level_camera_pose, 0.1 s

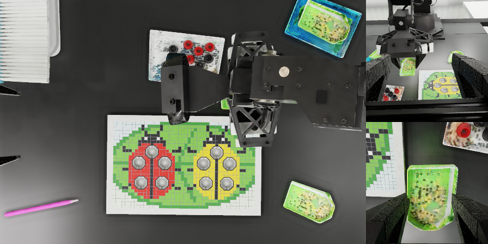R 98 670 49, 2 100 0, -4 0 100, 45. L -177 452 1, 100 4 0, 0 -1 -100, 59. Camera 730, 1 100 1, 100 -1 0
R525668262502600500496500600045 L456613250600504500500499400059

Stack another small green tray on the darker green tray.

R538667275501600500515500599035
